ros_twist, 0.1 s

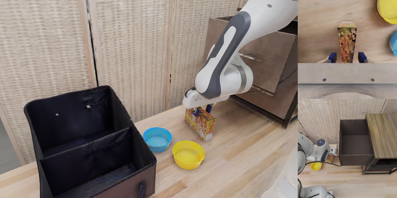R 408 -48 111, 17 -2 -98, 16 99 1, 52. Camera -69 515 588, 73 -46 -51, -53 -85 1

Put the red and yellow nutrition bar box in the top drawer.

twist: {linear: {x: 0.003, y: 0.001, z: -0.034}, angular: {x: 0.00, y: 0.00, z: 0.00}}
gripper: {position: 0.047}
